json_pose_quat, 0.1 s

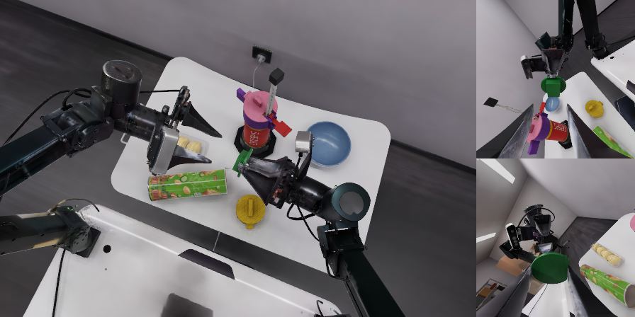R 243 -25 324, 11 99 6, 60 -2 -80, 52. L 246 49 342, 6 -96 -27, -79 12 -60, 51. Camera 75 -68 912, 28 10 -95, 34 -94 0
{"right": {"position": [0.243, -0.025, 0.324], "rotation": [0.677, -0.662, -0.181, -0.267], "gripper": 0.052}, "left": {"position": [0.246, 0.049, 0.342], "rotation": [0.245, 0.365, -0.707, 0.553], "gripper": 0.051}}

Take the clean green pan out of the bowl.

{"right": {"position": [0.244, -0.026, 0.327], "rotation": [0.678, -0.657, -0.183, -0.274], "gripper": 0.038}, "left": {"position": [0.246, 0.047, 0.342], "rotation": [0.245, 0.366, -0.707, 0.554], "gripper": 0.050}}
